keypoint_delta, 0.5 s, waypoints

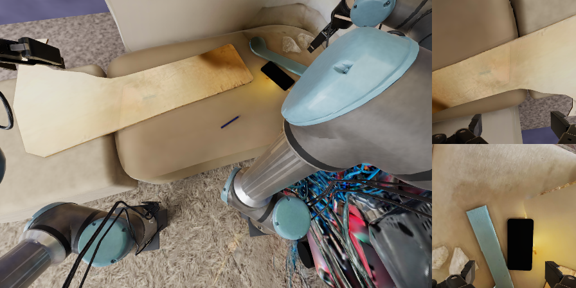R 413 516 559, -4 99 16, -73 8 -68, 88. L -348 329 266, -6 88 46, -99 -2 -10, 88. Camera 743, 6 96 29, 100 -6 0

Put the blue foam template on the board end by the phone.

R522673598483512486535497445
